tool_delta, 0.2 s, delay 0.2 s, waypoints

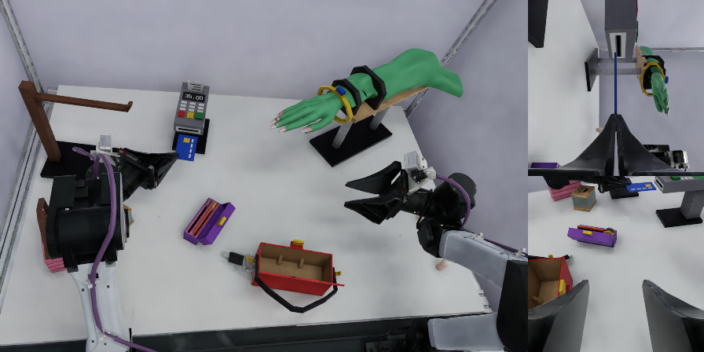R 318 653 456, -98 -3 20, 20 1 98, 50. L -87 739 569, 44 1 90, 3 -100 0, 2. Camera 859, 15 80 58, 98 -18 0

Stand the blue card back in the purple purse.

R500499500500500499499 L473513479508491538498
